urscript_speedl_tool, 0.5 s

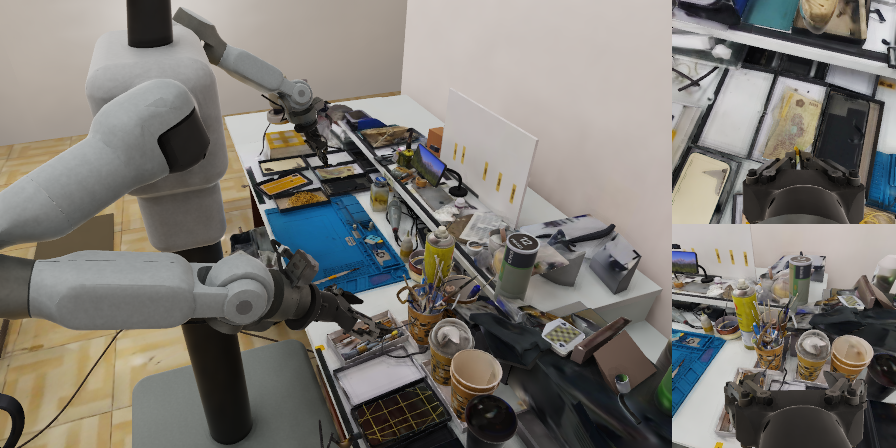R 69 644 636, 67 60 43, 55 -2 -83, 89. L -39 792 1510, 31 93 21, 58 -1 -82, 7. Camera 852, 0 57 82, 100 1 0

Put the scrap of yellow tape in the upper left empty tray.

speedl(in_tool([0.000, 0.000, 0.000, 0.00, 0.00, 0.00]), a=5) # right
rq_move(0) # right
speedl(in_tool([0.061, -0.124, 0.028, 0.00, 0.07, 0.01]), a=5) # left
rq_move(248) # left
